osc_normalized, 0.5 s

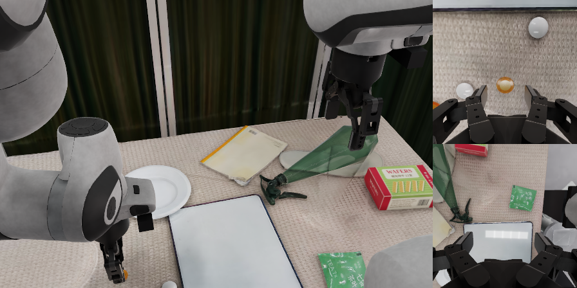R 321 -246 310, -2 -1 -100, -100 -1 2, 85. L 321 165 48, -1 0 -100, -100 -4 1, 52. Camera -184 72 726, 77 -15 -62, -20 -98 0

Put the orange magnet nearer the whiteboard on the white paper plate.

[0.000, 0.000, 0.000, 0.000, 0.000, 0.000, -1.00, 0.001, 0.003, -0.003, 0.000, 0.000, 0.000, -0.22]
